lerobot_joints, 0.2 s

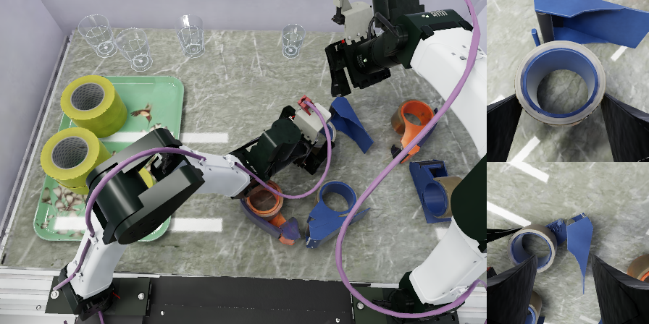R joints 11 109 97 -47 -11 -13, 438 -195 155, 44 27 -85, 47 -88 -4, 59. L joints -53 127 68 41 -6 -3, 363 -139 42, 65 -68 -33, -72 -69 2, 84. Camera -1 2 731, 40 3 -92, 3 -100 -2
{"right_j1.pos": 10.6, "right_j2.pos": 109.5, "right_j3.pos": 96.8, "right_j4.pos": -47.4, "right_j5.pos": -10.6, "right_j6.pos": -13.2, "right_grip.pos": 69, "left_j1.pos": -53.3, "left_j2.pos": 127.5, "left_j3.pos": 68.1, "left_j4.pos": 40.5, "left_j5.pos": -5.5, "left_j6.pos": -3.2, "left_grip.pos": 97}

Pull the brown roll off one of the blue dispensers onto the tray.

{"right_j1.pos": 9.3, "right_j2.pos": 110.5, "right_j3.pos": 93.0, "right_j4.pos": -42.6, "right_j5.pos": -9.0, "right_j6.pos": -14.4, "right_grip.pos": 68, "left_j1.pos": -53.3, "left_j2.pos": 128.8, "left_j3.pos": 68.1, "left_j4.pos": 41.2, "left_j5.pos": -6.5, "left_j6.pos": -4.4, "left_grip.pos": 76}
